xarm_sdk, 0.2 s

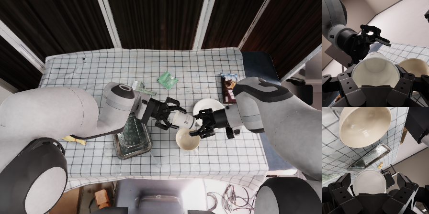R 449 -142 155, -11 86 -49, -89 14 44, 85. L 471 -94 178, -27 -93 -26, -67 37 -64, 66. Camera 222 -24 885, 39 2 -92, 4 -100 -1
right.set_servo_cartesian([449.4, -142.4, 155.3, 137.9, 48.5, -132.8])
right.set_gripper_position(849)
left.set_servo_cartesian([470.6, -93.8, 178.3, -112.0, -46.4, -179.9])
left.set_gripper_position(662)

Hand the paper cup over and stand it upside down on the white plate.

right.set_servo_cartesian([450.9, -139.8, 153.0, 137.9, 48.6, -132.8])
left.set_servo_cartesian([471.1, -94.2, 177.0, -112.0, -46.6, -179.8])
left.set_gripper_position(660)
